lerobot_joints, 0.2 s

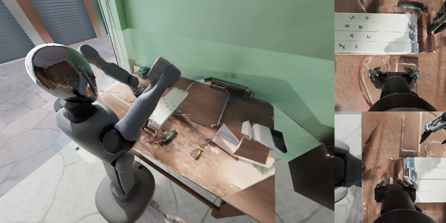R joints -108 -77 64 128 101 -26 -1, 288 -42 52, 3 14 -99, 100 -2 3, 29. L joints 115 67 -56 -96 -75 17 35, 471 119 47, 0 -21 -98, -100 1 -1, 103. Camera -119 -527 874, 59 37 -72, 53 -85 0
{"right_j1.pos": -108.2, "right_j2.pos": -76.7, "right_j3.pos": 64.3, "right_j4.pos": 127.6, "right_j5.pos": 101.5, "right_j6.pos": -25.9, "right_j7.pos": -0.8, "right_grip.pos": 28, "left_j1.pos": 115.3, "left_j2.pos": 67.2, "left_j3.pos": -56.2, "left_j4.pos": -95.8, "left_j5.pos": -75.4, "left_j6.pos": 17.0, "left_j7.pos": 35.1, "left_grip.pos": 100}

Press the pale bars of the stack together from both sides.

{"right_j1.pos": -108.3, "right_j2.pos": -76.7, "right_j3.pos": 64.4, "right_j4.pos": 127.9, "right_j5.pos": 101.3, "right_j6.pos": -25.9, "right_j7.pos": -2.3, "right_grip.pos": 29, "left_j1.pos": 115.3, "left_j2.pos": 67.2, "left_j3.pos": -56.2, "left_j4.pos": -95.8, "left_j5.pos": -75.4, "left_j6.pos": 17.0, "left_j7.pos": 35.1, "left_grip.pos": 100}
